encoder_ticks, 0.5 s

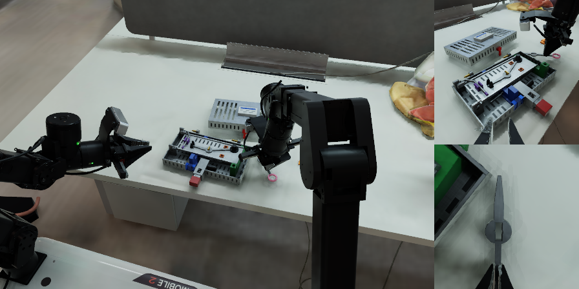R joints 22 119 91 -51 -2 -14, 398 -126 25, 13 10 -99, 61 -79 0, 4. L joints -14 66 15 33 30 11, 294 151 111, 69 -68 -26, -70 -71 0, 13. Camera -213 -181 690, 68 21 -70, 30 -95 0
2296,3400,3082,1467,2026,1887,4,1890,2795,2220,2421,2395,2172,13

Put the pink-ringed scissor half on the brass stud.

2483,3505,3390,1250,2109,2414,0,1890,2795,2220,2421,2395,2172,13
